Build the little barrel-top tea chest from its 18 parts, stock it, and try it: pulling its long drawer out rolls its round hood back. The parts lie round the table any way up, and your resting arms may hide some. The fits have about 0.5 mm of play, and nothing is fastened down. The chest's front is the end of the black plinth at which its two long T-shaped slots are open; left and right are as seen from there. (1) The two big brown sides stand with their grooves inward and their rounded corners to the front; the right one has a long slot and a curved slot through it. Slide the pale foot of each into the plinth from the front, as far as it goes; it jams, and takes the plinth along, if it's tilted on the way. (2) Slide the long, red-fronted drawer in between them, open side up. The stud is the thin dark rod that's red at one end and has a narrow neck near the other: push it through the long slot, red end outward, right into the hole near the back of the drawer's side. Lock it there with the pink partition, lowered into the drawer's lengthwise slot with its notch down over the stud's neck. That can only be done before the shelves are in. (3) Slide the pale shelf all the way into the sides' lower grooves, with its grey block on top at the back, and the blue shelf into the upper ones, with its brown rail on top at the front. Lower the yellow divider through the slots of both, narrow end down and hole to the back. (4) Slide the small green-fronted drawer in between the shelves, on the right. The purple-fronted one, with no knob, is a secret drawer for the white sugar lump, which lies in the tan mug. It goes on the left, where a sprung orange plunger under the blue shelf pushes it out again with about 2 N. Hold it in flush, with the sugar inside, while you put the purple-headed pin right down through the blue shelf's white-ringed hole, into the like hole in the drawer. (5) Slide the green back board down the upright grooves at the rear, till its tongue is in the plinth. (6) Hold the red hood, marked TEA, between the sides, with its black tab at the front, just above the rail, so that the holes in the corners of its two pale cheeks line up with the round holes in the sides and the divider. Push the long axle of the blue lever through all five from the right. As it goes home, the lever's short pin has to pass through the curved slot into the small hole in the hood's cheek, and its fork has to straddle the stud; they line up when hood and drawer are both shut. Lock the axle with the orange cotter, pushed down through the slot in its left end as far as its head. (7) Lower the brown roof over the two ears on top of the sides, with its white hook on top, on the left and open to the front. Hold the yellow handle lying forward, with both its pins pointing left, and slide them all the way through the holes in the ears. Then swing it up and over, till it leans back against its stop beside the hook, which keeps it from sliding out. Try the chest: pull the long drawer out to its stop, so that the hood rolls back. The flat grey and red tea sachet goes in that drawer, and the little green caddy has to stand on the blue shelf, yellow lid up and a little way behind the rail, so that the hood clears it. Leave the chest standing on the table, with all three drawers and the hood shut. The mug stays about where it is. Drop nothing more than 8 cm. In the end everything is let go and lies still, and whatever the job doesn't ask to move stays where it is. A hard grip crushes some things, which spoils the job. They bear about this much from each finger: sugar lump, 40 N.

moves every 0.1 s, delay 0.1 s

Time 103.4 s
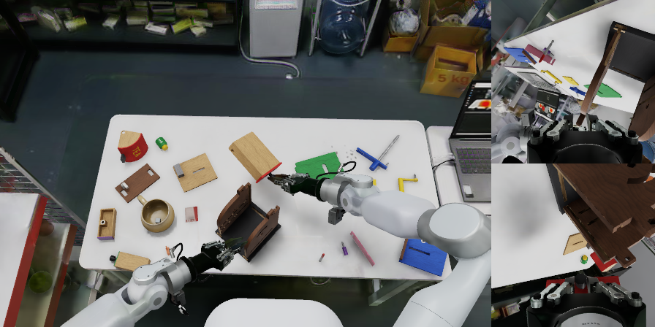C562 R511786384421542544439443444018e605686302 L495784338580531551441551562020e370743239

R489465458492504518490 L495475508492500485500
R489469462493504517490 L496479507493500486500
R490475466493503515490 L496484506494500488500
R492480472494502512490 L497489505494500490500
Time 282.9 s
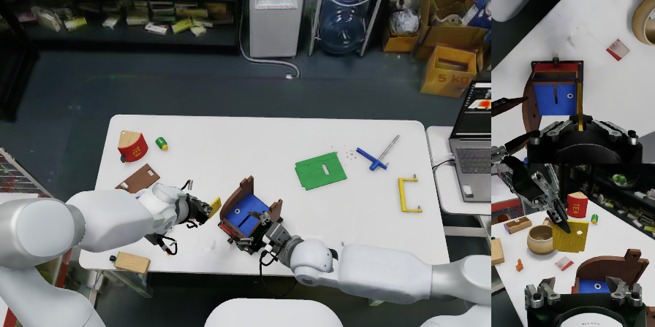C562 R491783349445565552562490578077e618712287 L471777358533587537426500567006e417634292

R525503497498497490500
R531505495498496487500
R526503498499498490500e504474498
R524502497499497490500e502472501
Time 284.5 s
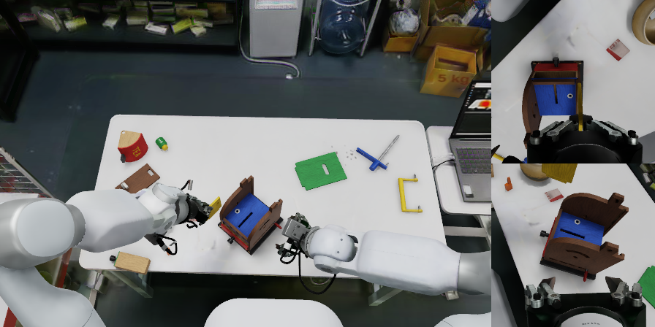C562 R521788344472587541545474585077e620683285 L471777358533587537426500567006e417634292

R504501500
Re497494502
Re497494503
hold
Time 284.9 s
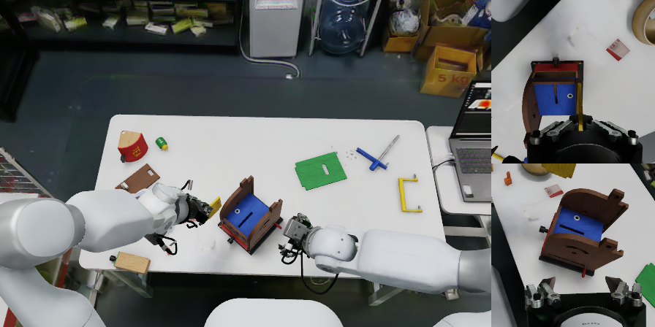C562 R522788344473587541544473586077e619680285 L471777358533587537426500567006e417634292

hold
L514500504
L528500509500501500496
L536499510500503500496
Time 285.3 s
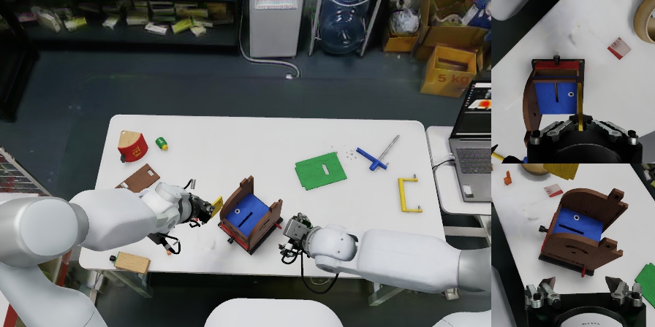C562 R523788344473587541544473586077e618679285 L475777359533587537426500567006e418635294

L530512508e505517520
L525524506e500526526
L521530501498500498496
L516520501
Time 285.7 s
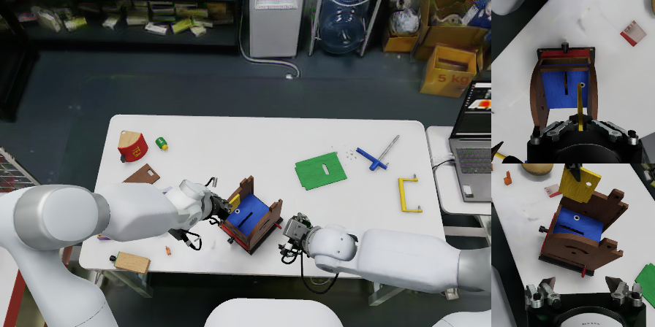C562 R522788344473587541544473586077e618679286 L486782361534587536427500568006e422641301

L510518501
L509517502e495520514
L508518500e491522513
L508513500499499498496
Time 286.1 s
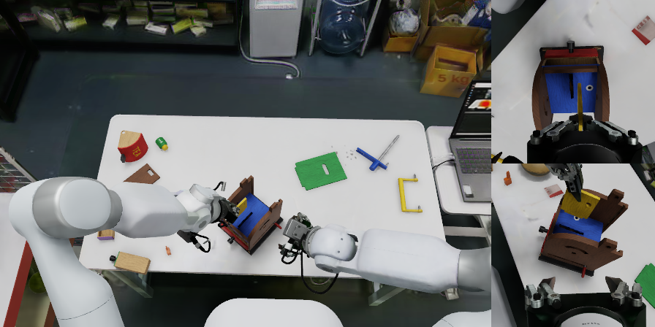C562 R522788344473587541544473586077e618679286 L491791362534587536427501569006e423648308

L506511500
L504509501
L504508500
L504507500e492512505
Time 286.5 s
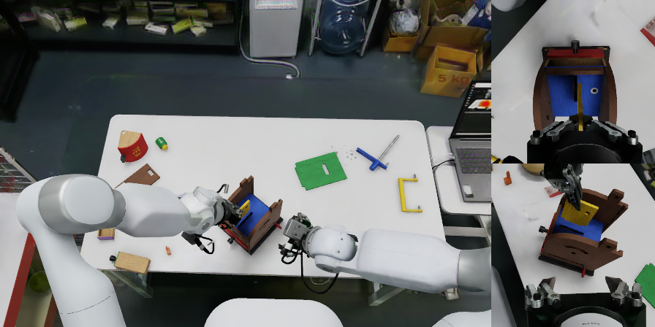C562 R522788344473587541544473586077e618679286 L492794362535587535427502568006e422653311

L503507501e489514505
L504507501
L503504500
hold
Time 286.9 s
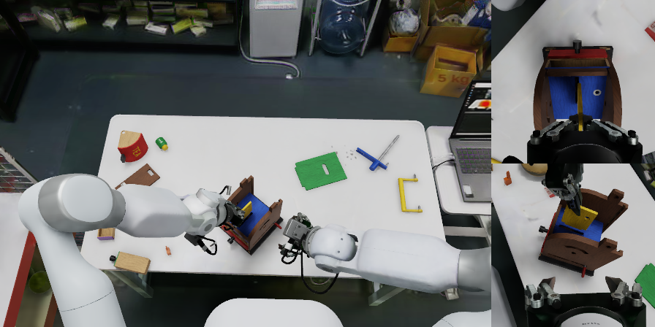C562 R523788344473587541544473586077e618679286 L494797362535587535427502568006e421656312

hold
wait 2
L501500499500499500496
L502499498
L503499497
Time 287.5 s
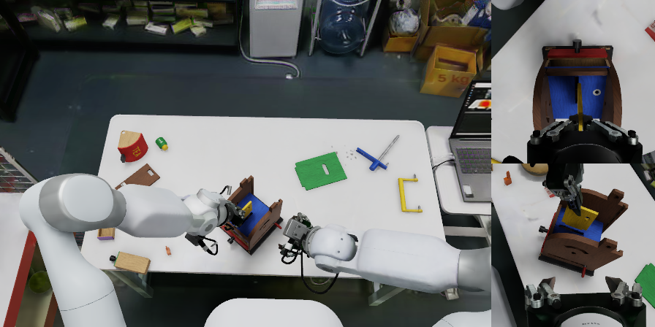C562 R523788344473587541544473586077e618679286 L494797362535587535426502568006e420657312

Le496502500
Le495503500
hold
hold
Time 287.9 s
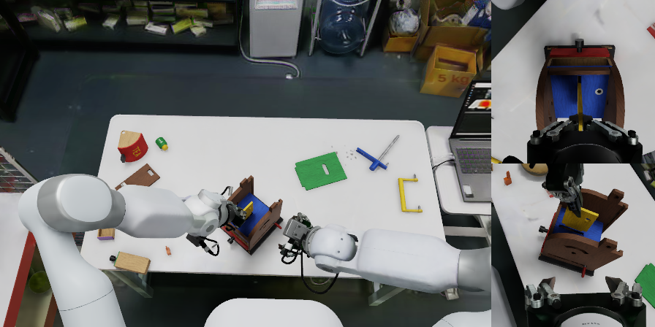C562 R523788344473587541544473586077e618679286 L495796362535587536426502568006e420657313

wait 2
L499503500
L499505499
L499506500
L499505501
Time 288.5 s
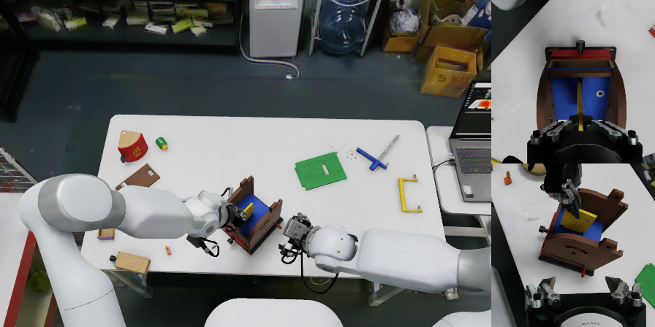C562 R523788344473587541544473586077e618679286 L495798361535587535426503568006e419659313

L499506501e495509502
L499506501e494510503
L501506501
L501505501
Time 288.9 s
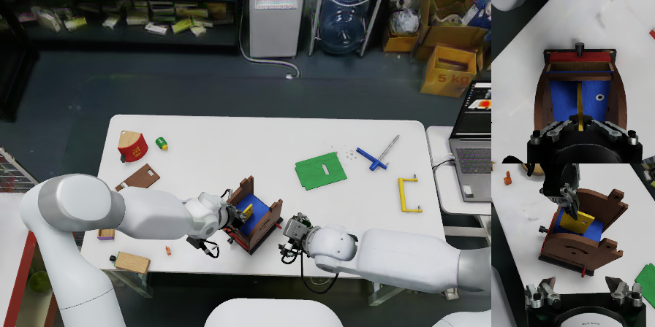C562 R523788344473587541544473586077e618679286 L494800361535587535426502568006e418661314

L500505500
L500505500
L500506501
L500507500
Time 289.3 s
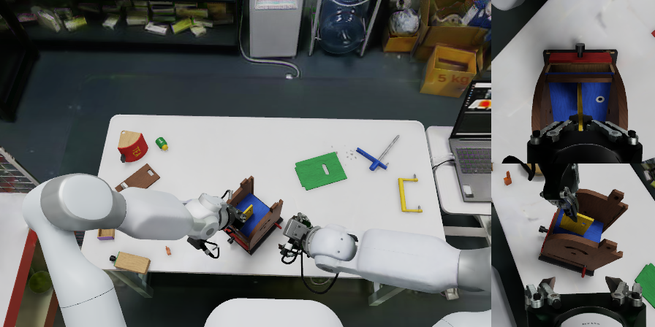C562 R523788344473587541544473586077e618679286 L494802361535587535426502567006e418663315

L500505500e497507502
L500502500e496505501
hold
hold
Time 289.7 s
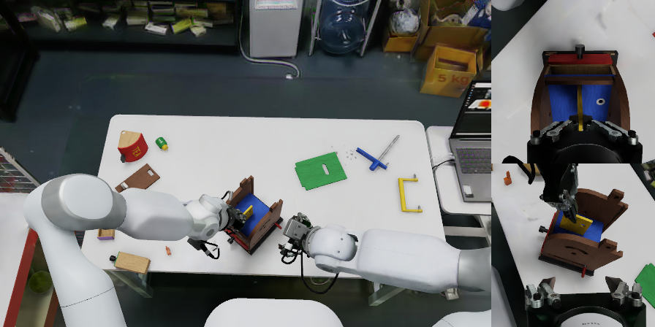C562 R523788344473587541544473586077e618679286 L494803361535587535426502568006e418664315

hold
hold
L500500500501500501496
L500503500
L501507499
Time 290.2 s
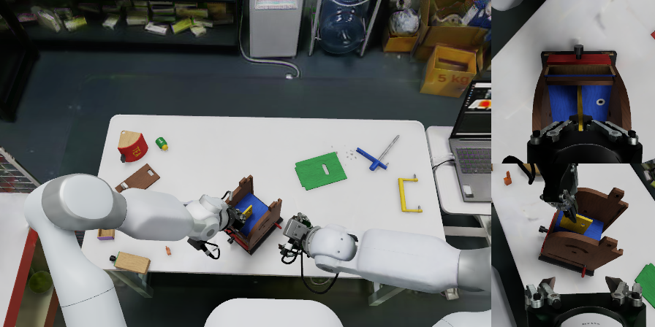C562 R523788344473587541544473586077e618679286 L494803361534587536426501568006e418665316

L500509500
L500509500
L500506500e496508502
L499505500e495508501
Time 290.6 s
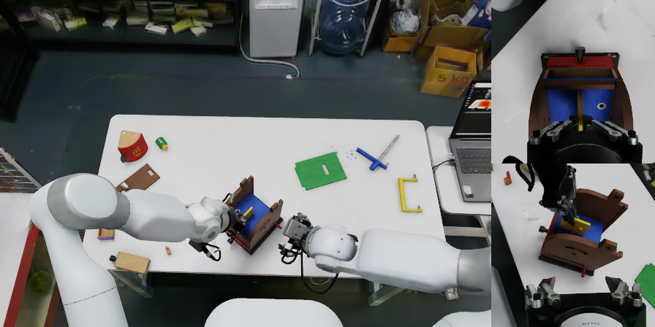C562 R523788344473587541544473586077e618679286 L495806361534587536426501568006e419667317

L500506500
L500506501
L500505501
L500504500
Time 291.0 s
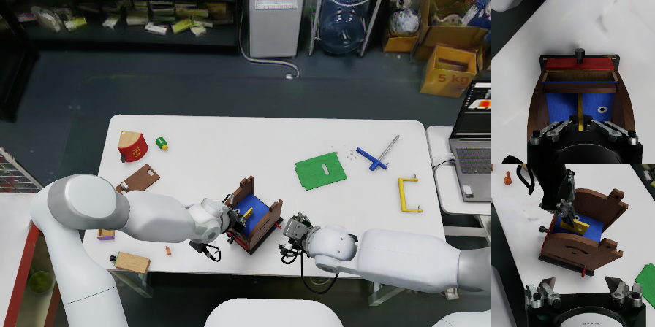C562 R523788344473587541544473586077e618679286 L494808361534587536426501567006e418669317

hold
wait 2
L500501500500500500514
L500501500500500500510
L500501500500500500507
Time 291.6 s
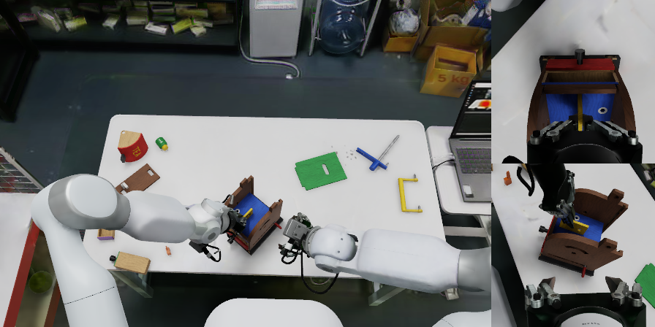C562 R523788344473587541544473586077e618679286 L495809361535587536426501568015e418669317

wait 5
L499498499
L498495498
L497493497
L496492497
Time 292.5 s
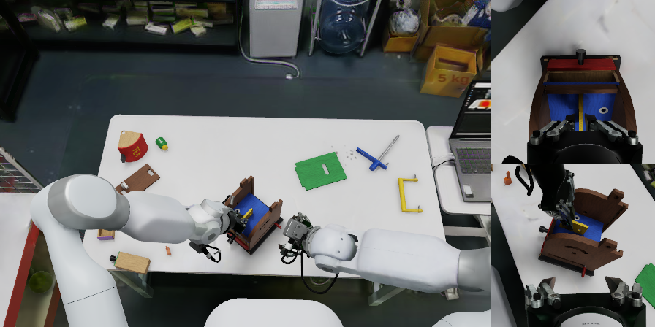C562 R523788344473587541544473586077e618679286 L494808361535587536426501568015e417669317

L493487495
L491481493
L491479492
L492479491
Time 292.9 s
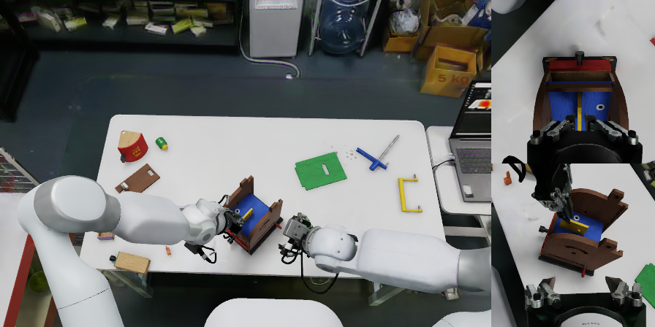C562 R523788344473587541544473586077e618679286 L492802358535587536426501568015e414664314

L495487494
L498495498
hold
hold
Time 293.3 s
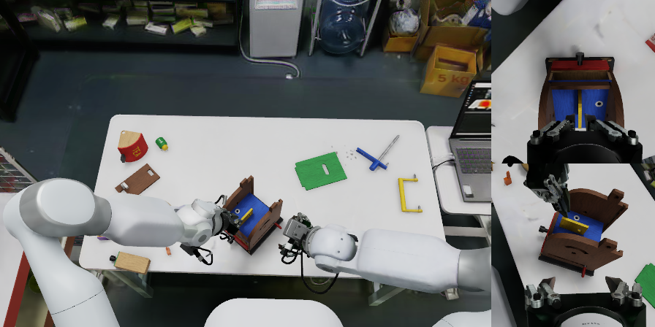C562 R523788344473587541544473586077e618679286 L490798357535587536426501568015e412660311

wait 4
R487500491499499502491 L500490500
R475500482499497504491 L500481500
R468500477500496505493 L501476502
R478500484500498504500e486488513 L503482501
R477501483499498504500e482484515 L503482501
